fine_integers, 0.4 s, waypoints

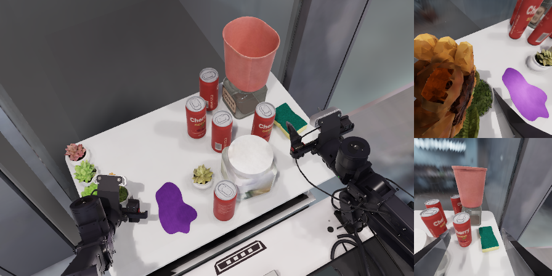R 244 -304 186, 99 -7 -14, -6 -100 6, 87. L 316 197 81, 65 -41 -64, -53 -85 -1, 58. Camera -153 191 1035, 47 -25 -85, -47 -88 0
24404,-30406,18577,23057,-75,20085,8724,31629,19663,8089,25431,-7398,12013,5830

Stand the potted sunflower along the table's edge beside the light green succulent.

24405,-30405,18576,23056,-78,20087,8722,29719,23517,5589,25459,-7582,11747,1683
